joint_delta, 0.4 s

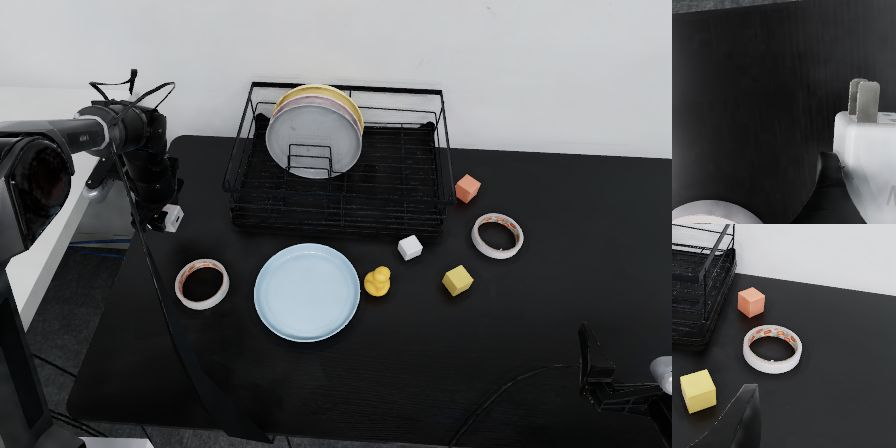R joints 0 -4 3 -3 23 -6, 172 -298 233, 95 -1 -30, 3 -99 14, 100. L joints 2 128 -84 12 50 -91, 420 352 72, 2 16 -99, 99 -13 0, 43. Camera 12 26 671, 56 2 -83, 4 -100 0

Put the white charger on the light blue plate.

L382354703498390707457
